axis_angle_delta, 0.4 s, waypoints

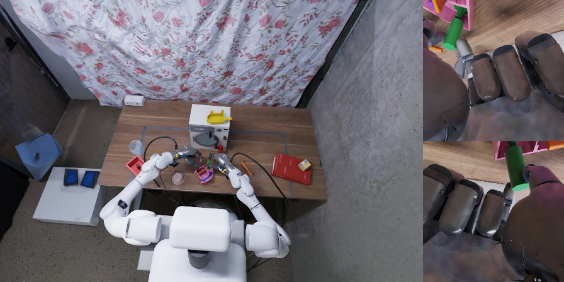R 495 10 78, 7 49 -87, -100 5 -5, 18, tips -59 -148 230, -61 -178 229, -25 -141 141, -5 -144 132, 11 -151 128. L 474 68 102, -28 -49 -83, 96 -16 -24, 29, tips -70 144 216, -71 185 220, -35 149 125, -21 153 116, -2 162 108. Camera -126 -21 1383, 52 2 -86, 7 -100 2

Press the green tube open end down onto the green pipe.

right position: -0.1 0.0 -1.1; rotation: -0.01 0.98 0.22 0.3; gripper: 0.0; thumb: 0.0 0.0 0.0
left position: 0.0 0.0 0.0; gripper: 3.2; thumb: 0.0 0.0 0.0; index: 0.0 0.0 0.0; middle: 0.0 0.0 0.0
